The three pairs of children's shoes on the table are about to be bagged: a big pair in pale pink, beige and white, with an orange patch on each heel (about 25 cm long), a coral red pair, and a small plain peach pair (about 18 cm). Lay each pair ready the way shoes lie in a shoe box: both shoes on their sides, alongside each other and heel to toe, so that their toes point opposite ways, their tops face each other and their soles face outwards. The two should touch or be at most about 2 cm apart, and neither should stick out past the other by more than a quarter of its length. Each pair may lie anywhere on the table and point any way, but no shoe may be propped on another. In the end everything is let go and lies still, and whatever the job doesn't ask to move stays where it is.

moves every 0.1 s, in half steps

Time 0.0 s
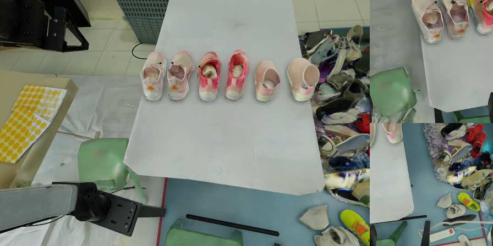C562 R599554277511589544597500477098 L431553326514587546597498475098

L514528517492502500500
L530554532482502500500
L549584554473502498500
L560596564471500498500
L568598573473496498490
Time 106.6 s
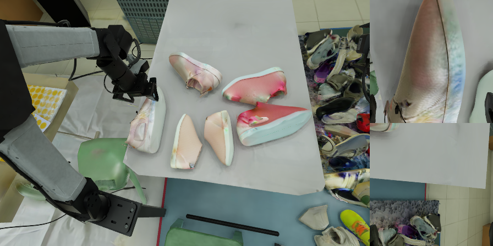C562 R604606356461562568499426567095 L446626339518598502598482488092

L498502517
L500500516
L500500516
L500500516
L500500516
L500502516
L499502513
L497502507
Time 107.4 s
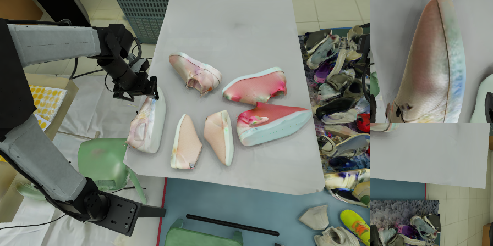C562 R604606356461562568499426567095 L446626340517599503598484489092

L497502507
L499502506
L499502506
L499502506
L499500506
L499500506
L499500504
L499502504
L499502504
L503532497498500500500
L506562490496500501500
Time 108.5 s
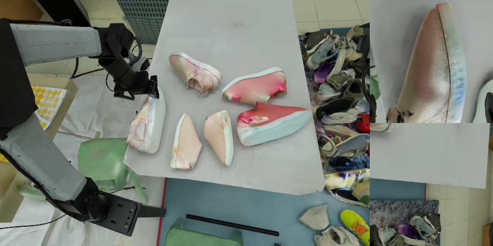C562 R604606356461562568499426567095 L446627342517598506598484489092

L508582482492500502500
L505592468486500503500
L504580472488498503500
L502568475490498502500
L499552476492498502500
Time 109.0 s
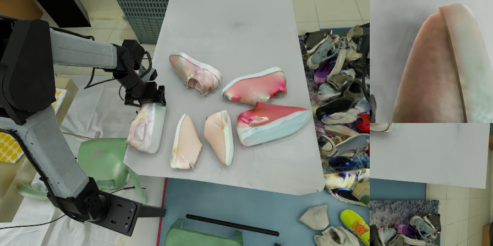C562 R604606356461562568499426567095 L448641342516599504598484489092

L499542476492500502500
L497530476492500502460
L495522477492500502460
L501474494500508502460
L502434510509516504460
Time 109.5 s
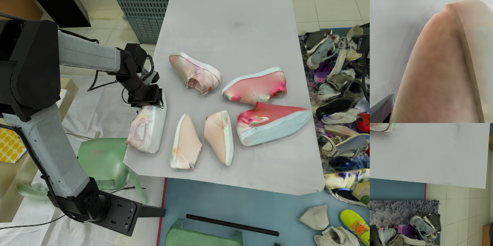C562 R604606356461562568499426567095 L449644341516599502598484488059

L514422515512540507460
L530414532518564506460
L541432534516584507460
L540454522510596508490
L539464520509604510490
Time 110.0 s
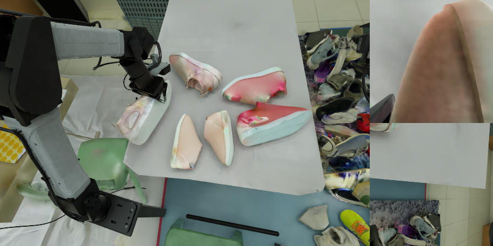C562 R604606356461562568499426567095 L455633344512599500585490449059

L542472521509608510490
L542480521506610509490
L543482525506610507490
L543490525504610507490
L544496523501610506490
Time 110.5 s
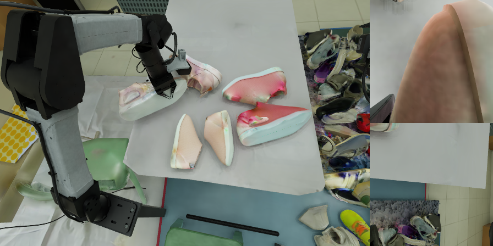C562 R604606356461562568499426567095 L463629348508600496542493410059

L545504516499610504490
L544508512497610503490
L545516506495608503490
L543520500493604504490
L538524497492592502490
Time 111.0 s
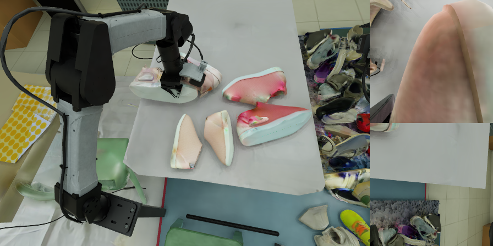C562 R604606356461562568499426567095 L473632350501599489479490403059

L532526495492580502490
L522528497494562501490
L516532496494548501490
L505520497496532501490
L500508498496518501490
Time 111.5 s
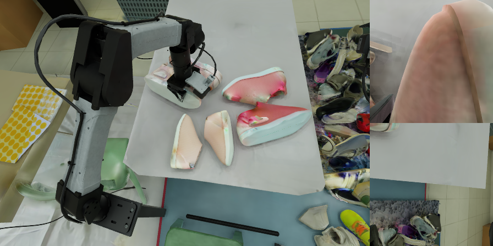C562 R604606356461562568499426567095 L478639349496599485444485418059

L498498500498510500490
L498496500500506500490
L498498499
L496498499
L496498499
L496498499
L496498499
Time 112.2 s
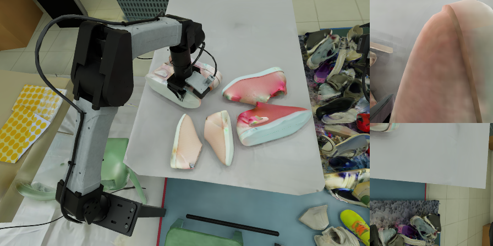C562 R604606356461562568499426567095 L478639350496599485442486420059

L498498499
L498498499
L498498499
L498498499
L498498499
L498498499
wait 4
L499508496499500502490
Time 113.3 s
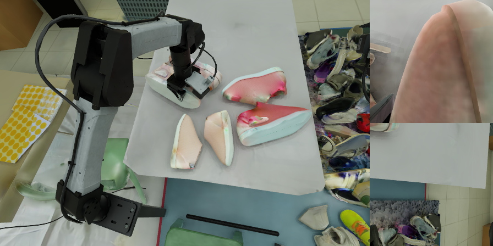C562 R604606356461562568499426567095 L478639349496599485441485420059

L499520494497498503490
L499530494495496503490
L500536492495496503490
L501534494497496503490
L501528494
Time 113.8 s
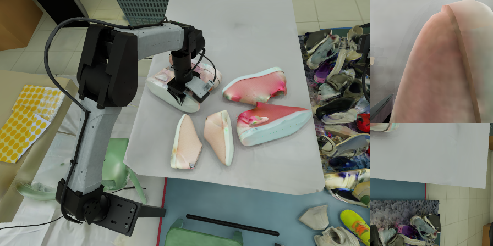C562 R604606356461562568499426567095 L477644348493598482442481421059

L503520495499496502515
L500518492499496502515
L500516492499496502512
L500516492
L500516490
L500516490
L504476501500498498500
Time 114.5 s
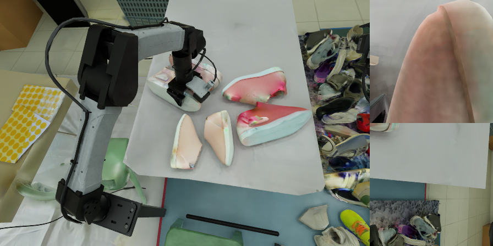C562 R604606356461562568499426567095 L477644349493598483442482420072

L511436512505498495500
L515402519507498494500
L516380525511498493500
L502376510511492487500
L488382491510488481500
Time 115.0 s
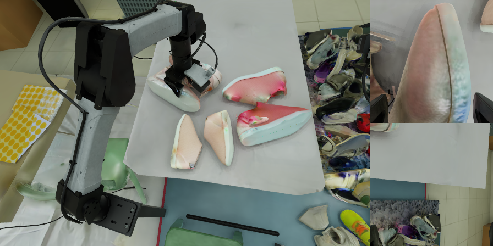C562 R604606356461562568499426567095 L478629350494598484442483420072

L474406459508482473500
L464438432505476468500
L456472414500470463500
L454490400495466460500
L456516387490464457500
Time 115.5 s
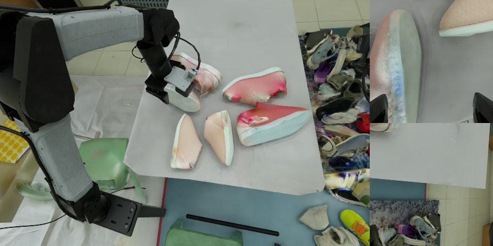C562 R604606356461562568499426567095 L469621336513599491452498412072

L458536380486462456500
L464552379482462457500
L470558380480464459500
L487552392481468463500
L502544403484474465500
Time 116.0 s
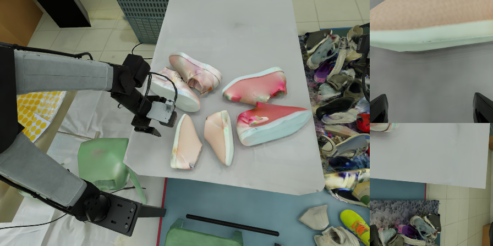C562 R604606356461562568499426567095 L460634315535593490471501404072

L516536428485480473500
L522532444486484476500
L519518465490488484500
L513510468489492488500
L509504475490494490500
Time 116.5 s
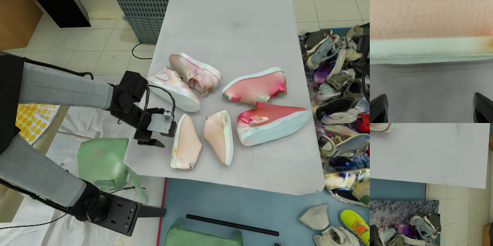C562 R604606356461562568499426567095 L462639309543590491478501403072

L509504477490496492500
L507504478492496492500
L507504478492498494500
L505504478492498494500
L505504478492498494500
L505504478492498494500
L505504478492498494500
L505504478492498494500
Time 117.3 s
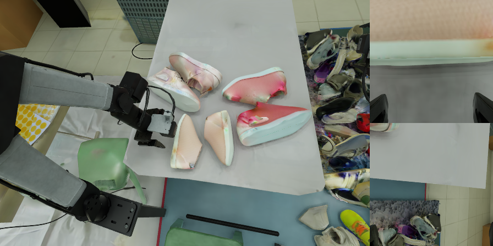C562 R604606356461562568499426567095 L462639308544589490478500402072

L506502482492498494500
L506500490495498495500
L503500495
L501502496
L501502496
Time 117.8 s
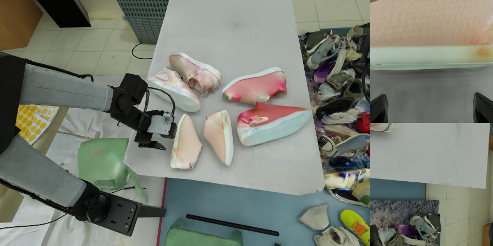C562 R604606356461562568499426567095 L463639307546588489479498402072

L501502496
L499502496
hold
hold
L499502496
L499502496
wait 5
L509520496
L516540490496500501500
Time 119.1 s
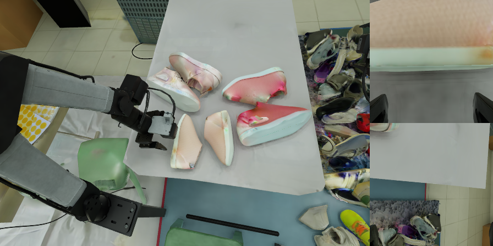C562 R604606356461562568499426567095 L464641307547588489479499402072

L520544481493500504500
L520534481493498504500
L519512494498492500500
L516498500502488500500
L515492501502486501500
